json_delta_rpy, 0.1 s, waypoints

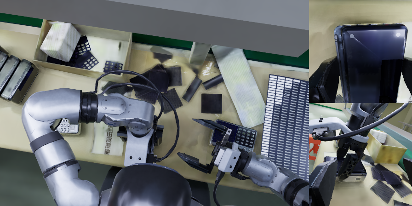R 173 -55 132, 25 97 -1, 94 -24 25, 79. L 156 57 35, -23 -2 -97, -3 100 -1, 70. Camera 94 12 935, 18 3 -98, 16 -99 0

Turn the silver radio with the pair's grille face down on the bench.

{"right": {"position": {"x": 0.0, "y": -0.3, "z": -0.6}, "rotation": {"roll": -0.1, "pitch": 0.0, "yaw": 0.0}, "grip": 1.00}, "left": {"position": {"x": 1.7, "y": -0.7, "z": -10.4}, "rotation": {"roll": 1.7, "pitch": -1.7, "yaw": -1.2}, "grip": 0.73}}
